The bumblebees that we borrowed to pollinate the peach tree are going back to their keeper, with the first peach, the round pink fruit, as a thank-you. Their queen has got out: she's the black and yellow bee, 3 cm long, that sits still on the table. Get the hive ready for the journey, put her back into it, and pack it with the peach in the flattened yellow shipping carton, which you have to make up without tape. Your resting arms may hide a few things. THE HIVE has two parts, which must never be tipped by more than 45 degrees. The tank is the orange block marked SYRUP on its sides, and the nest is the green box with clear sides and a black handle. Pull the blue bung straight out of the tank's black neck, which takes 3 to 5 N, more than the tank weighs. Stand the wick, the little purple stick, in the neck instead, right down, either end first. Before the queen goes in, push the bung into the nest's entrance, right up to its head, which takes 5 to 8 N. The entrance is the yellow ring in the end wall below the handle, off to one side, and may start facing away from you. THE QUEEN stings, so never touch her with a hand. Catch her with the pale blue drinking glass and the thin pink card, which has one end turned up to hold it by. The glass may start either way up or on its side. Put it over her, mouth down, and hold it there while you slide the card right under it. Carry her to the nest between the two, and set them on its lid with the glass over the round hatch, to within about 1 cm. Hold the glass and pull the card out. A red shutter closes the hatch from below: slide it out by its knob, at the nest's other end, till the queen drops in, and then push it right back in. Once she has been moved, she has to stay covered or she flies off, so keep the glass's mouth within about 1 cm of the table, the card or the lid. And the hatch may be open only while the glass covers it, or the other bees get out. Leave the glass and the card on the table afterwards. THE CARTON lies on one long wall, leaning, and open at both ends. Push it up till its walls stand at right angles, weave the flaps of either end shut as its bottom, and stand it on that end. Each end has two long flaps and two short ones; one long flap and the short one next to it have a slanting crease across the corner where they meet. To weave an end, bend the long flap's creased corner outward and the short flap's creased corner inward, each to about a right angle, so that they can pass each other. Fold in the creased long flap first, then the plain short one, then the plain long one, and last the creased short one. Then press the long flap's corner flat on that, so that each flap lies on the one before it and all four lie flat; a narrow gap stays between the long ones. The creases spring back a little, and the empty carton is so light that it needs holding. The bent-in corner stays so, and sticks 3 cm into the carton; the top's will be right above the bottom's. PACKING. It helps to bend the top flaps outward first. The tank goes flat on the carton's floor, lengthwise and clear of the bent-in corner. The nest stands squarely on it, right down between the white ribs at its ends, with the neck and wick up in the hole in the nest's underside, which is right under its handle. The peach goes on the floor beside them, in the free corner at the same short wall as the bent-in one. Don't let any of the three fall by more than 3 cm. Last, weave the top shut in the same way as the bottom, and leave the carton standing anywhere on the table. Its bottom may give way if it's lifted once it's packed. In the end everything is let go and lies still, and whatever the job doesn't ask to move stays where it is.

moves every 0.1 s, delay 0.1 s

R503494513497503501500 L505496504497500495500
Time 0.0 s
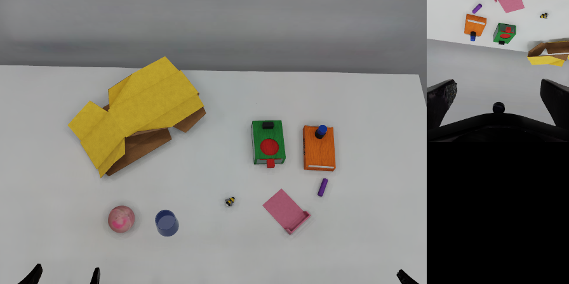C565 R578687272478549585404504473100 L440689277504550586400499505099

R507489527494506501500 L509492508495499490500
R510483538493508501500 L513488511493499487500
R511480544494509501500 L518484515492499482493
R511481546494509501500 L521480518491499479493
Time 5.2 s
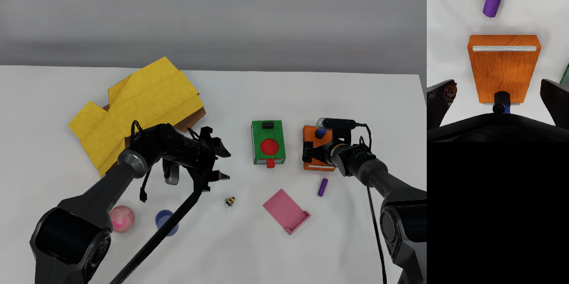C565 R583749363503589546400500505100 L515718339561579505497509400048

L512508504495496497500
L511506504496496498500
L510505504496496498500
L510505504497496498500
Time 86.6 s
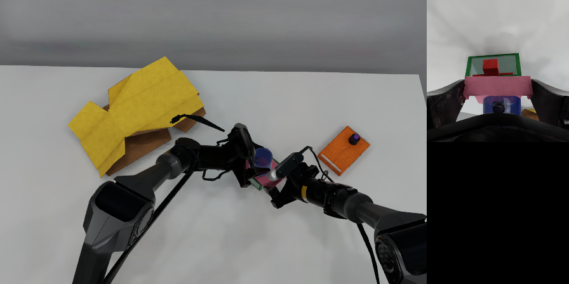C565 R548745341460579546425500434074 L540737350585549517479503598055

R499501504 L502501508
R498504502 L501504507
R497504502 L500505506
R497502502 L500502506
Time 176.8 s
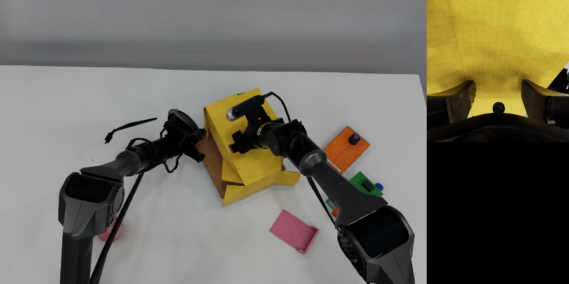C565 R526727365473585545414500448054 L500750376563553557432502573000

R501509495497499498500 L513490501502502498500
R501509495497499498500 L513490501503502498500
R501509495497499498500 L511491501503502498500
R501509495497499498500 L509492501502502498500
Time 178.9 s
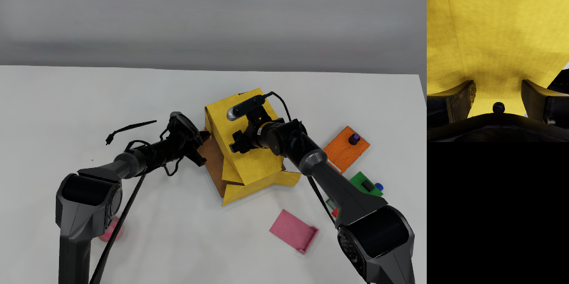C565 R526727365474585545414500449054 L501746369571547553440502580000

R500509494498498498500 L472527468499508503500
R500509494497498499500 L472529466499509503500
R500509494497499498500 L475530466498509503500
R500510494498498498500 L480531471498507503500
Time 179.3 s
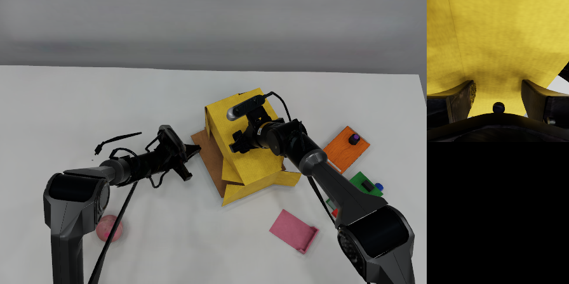C565 R526727365474585545414500449054 L495750360577545545449500586000

R500510494498498498500 L484532475497506504500
R500509494497499498500 L496535484497504504500
R500509494497499498500 L506538490497504503500
R500509494497499498500 L505532495497501503500
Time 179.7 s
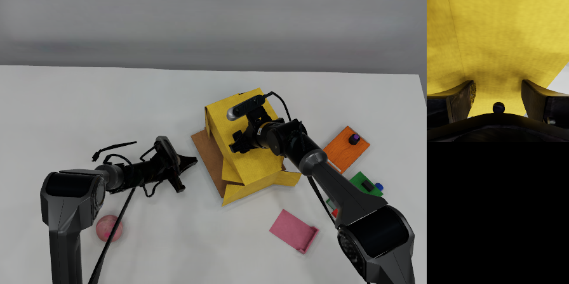C565 R526727365474585545414500449054 L495756355580545539456500590000

R500510494497499498500 L501523496497500503500
R500509494497499498500 L501515500497498503500
R500509495497499499500 L504513505497497503500
R500509495497499499500 L508513507497497503500
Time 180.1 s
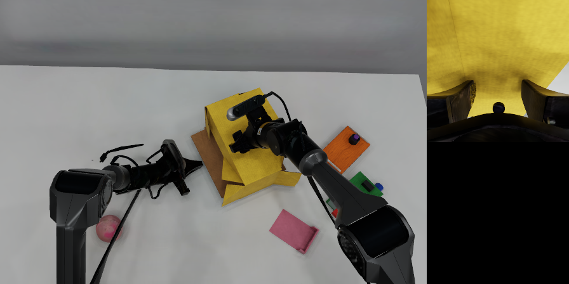C565 R526727365474585545414500449054 L499758355582544537459499591000

R500510494498498498500 L508515507496497504500
R499509494498498498500 L506517505496497504500
R498509494498498499500 L504518502495497504500
R496508494498498499500 L503515500495497504500
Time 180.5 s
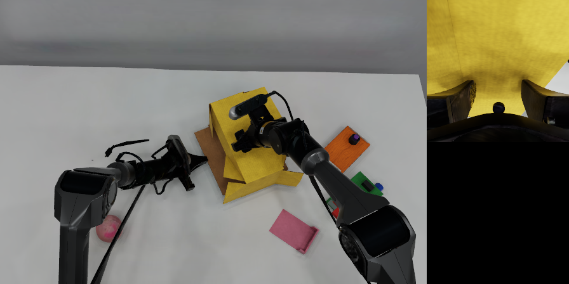C565 R528727366474586545414500450054 L502757358582543538459499591000

R496508493498498499500 L504510500495497505500
R495508493498498499500 L506507500496497505500
R495508493498498499500 L508503501496497505500
R494508493498498499500 L512498503497498504500
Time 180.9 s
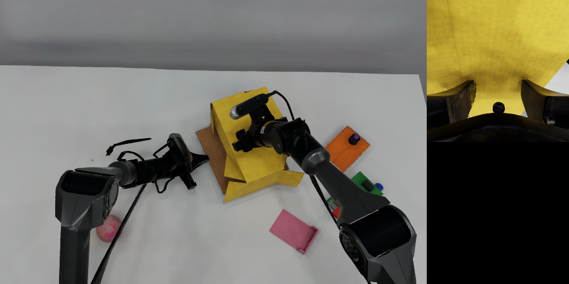C565 R528727366474586545413500450054 L503756359581544538458500591000

R494508493498498499500 L515494504497498503500
R494508493498498499500 L515498504497498504500
R494508493498498499500 L511505503497498505500
R494509493498497499500 L506511501496498505500
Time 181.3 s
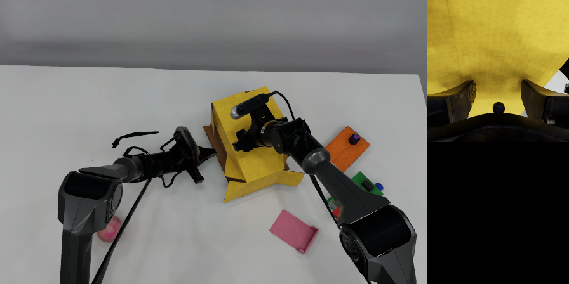C565 R528727366475586545413500450054 L508750361582542538458500591000

R494508493498497499500 L503514500496498505500
R494508493498497499500 L501514501496498505500
R494508493498497499500 L502514501497498506500
R494508493498498499500 L500514501497498505500
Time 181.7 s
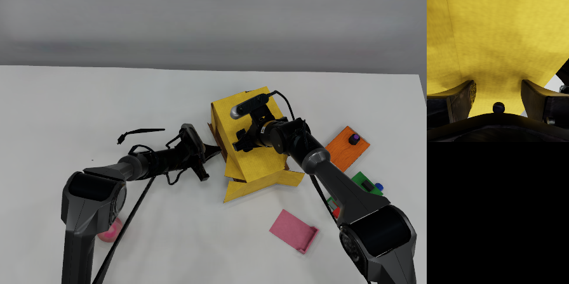C565 R528727366475586545413501450054 L511749362582543538458500591000

R494508493498497499500 L498515500497497505500
R494509493498498499500 L495516499497497505500
R494508493498498499500 L495516498497498505500
R494508493498498499500 L495516498497498505500
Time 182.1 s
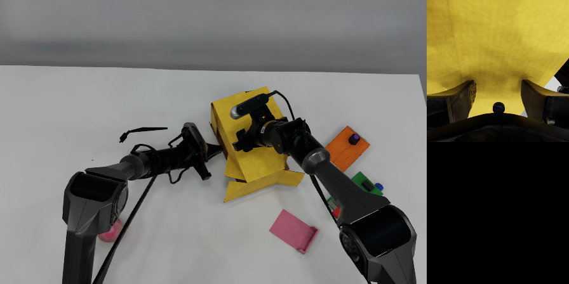C565 R528727366475586545413501450054 L512748362582543538458500591000

R493508493498498499500 L495516498497497505500
R494508493498498499500 L495516498497497505500
R494509493498498499500 L495513498497498504500
R494508493498498499500 L495510499498498502500
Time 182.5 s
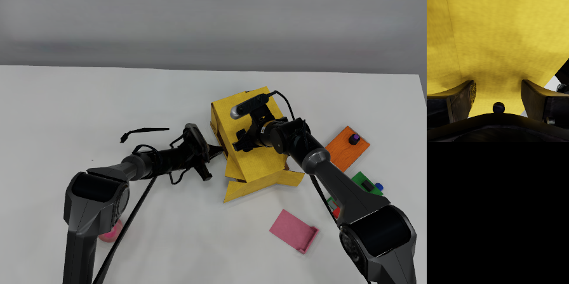C565 R528727366475586545413501450054 L512750362580546538457500590000

R494508493498498499500 L495506500
R494508493498498499500 L497502500
R494509493498498499500 L498498502
R493509493498498499500 L498497503
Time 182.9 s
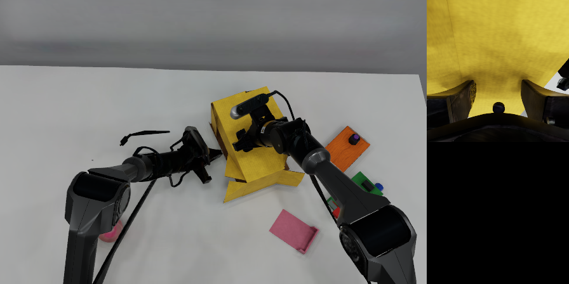C565 R528727366475586545413501450054 L511753361579548538456501590000

R493508493498498499500 L498496503
R493508493498498499500 L498497502
R494508493498498499500 L499497502
R494509493498498499500 L499497502
R494508493498498499500 L500497501
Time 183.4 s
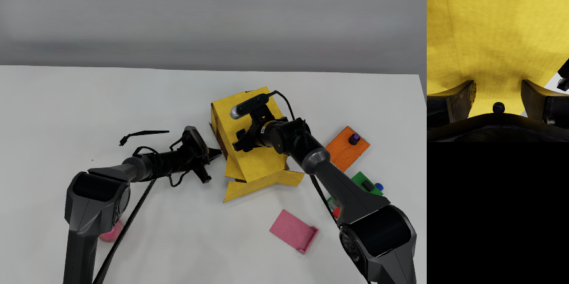C565 R528727366475586545413500450054 L511753361579548538456501590000

R494508493498498499500 L500497501
R493508493498498499500 L501498500
R494508493498498499500 L501498500
R494508493498498499500 L501498500
R494509493498498499500
R494508493498498499500
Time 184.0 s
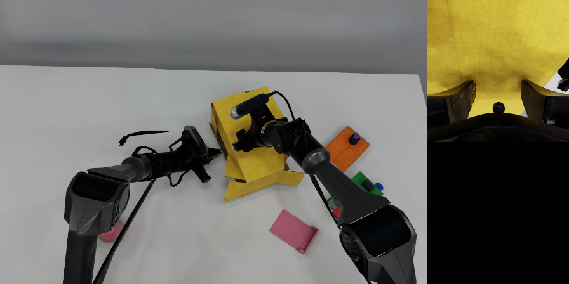C565 R528727366475586545413500450054 L511753361579548538456501590000

R493508493498498499500 L491497493
R494508493498498499500 L482495487
R494508493498498499500 L484490474500498500500
R493508493498498499500 L487486467500496500500
R494508493498498499500 L493486466500496500500
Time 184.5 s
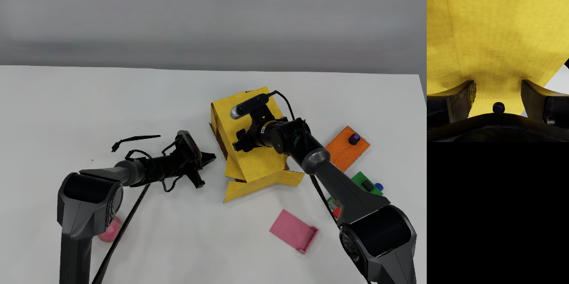C565 R528727366475586545413500450054 L505750355578548540454502589000

R494508493498498499500 L498485464501496500500
R494508493498498499500 L500484461501496500500
R493508493498498499500 L500484460500496500500
R494508493498498499500 L500484459500496499500
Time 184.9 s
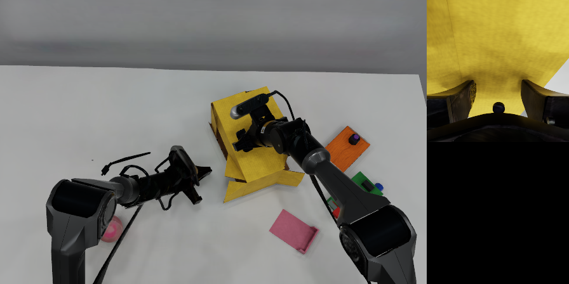C565 R528727366475586545413500450054 L504746344576548543450501587000

R494508493498498499500 L499484459500496499500
R494508493498498499500 L499484460501496500500
R493508493498498499500 L500485459501496500500
R493508493498498499500 L502486458501496500500
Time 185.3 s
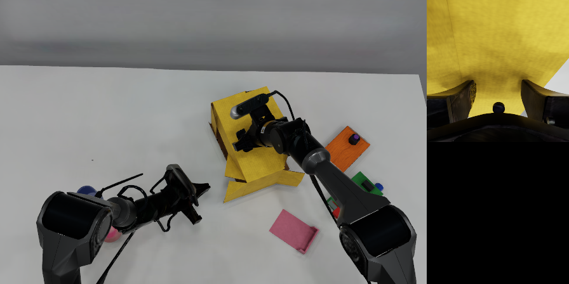C565 R528727366475586545413500450053 L503740331574548547445502584000

R494509493498498499500 L503488461500496500500
R494508493498498499500 L507495472500496500500
R494508493498498499500 L512502481500497500500
R494508493498498499500 L521513493
